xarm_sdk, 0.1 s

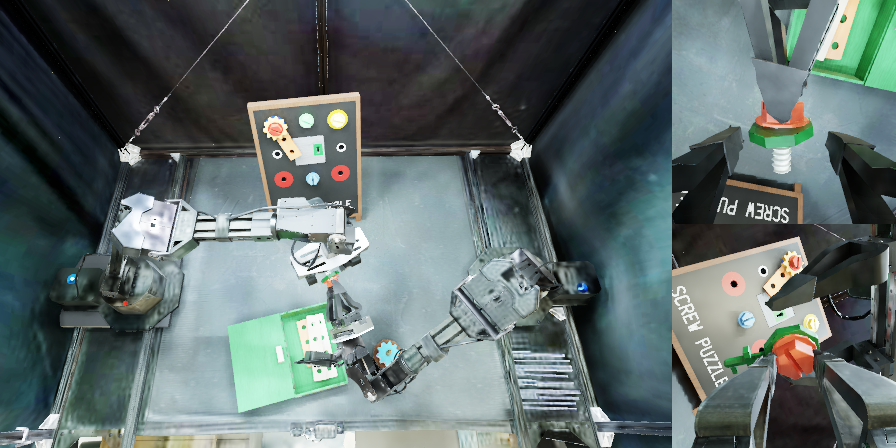R -45 -19 182, 89 40 23, -9 -34 94, 23. L -19 -6 185, 2 10 -99, -45 89 8, 58. Camera -286 -20 962, 44 -1 -90, -1 -100 0
right.set_servo_cartesian([-45.4, -18.6, 181.7, 76.3, -15.3, 118.2])
right.set_gripper_position(334)
left.set_servo_cartesian([-18.6, -6.5, 185.3, 175.3, 3.4, -153.7])
left.set_gripper_position(831)

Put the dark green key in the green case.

right.set_servo_cartesian([-45.4, -18.5, 181.7, 76.3, -15.4, 118.3])
right.set_gripper_position(0)
left.set_servo_cartesian([-27.6, -11.7, 179.1, 174.0, 3.6, -153.8])
left.set_gripper_position(834)
